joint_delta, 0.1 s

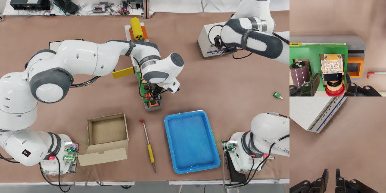R joints -32 -13 46 -134 10 125 47, 468 -392 254, 0 0 -100, -61 -79 0, 15. L joints -36 41 -36 -92 26 107 -2, 280 -10 110, -7 29 -95, -98 -22 1, 48. Camera -86 18 1053, 35 1 -94, -1 -100 -1

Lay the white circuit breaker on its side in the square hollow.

R500500500500500500500499 L495502502505506494500499
